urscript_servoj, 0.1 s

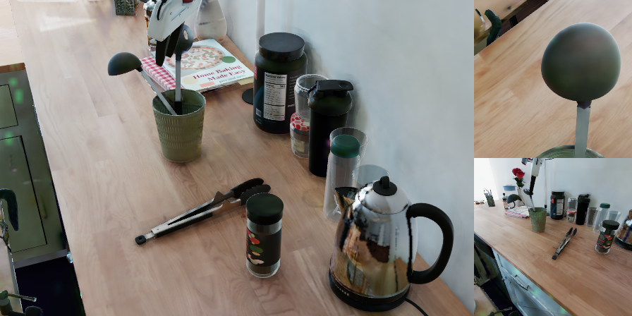R joints 14 6 -10 -92 12 87 -87, 537 95 251, -22 18 -96, 69 72 -2, 46. Camera 154 -1156 893, 33 74 -58, 91 -41 0
servoj([0.2480, 0.0999, -0.1717, -1.6114, 0.2048, 1.5103, -1.5214])
rq_move(118)

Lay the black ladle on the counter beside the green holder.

servoj([0.2542, 0.0387, -0.1680, -1.7725, 0.2455, 1.5949, -1.5333])
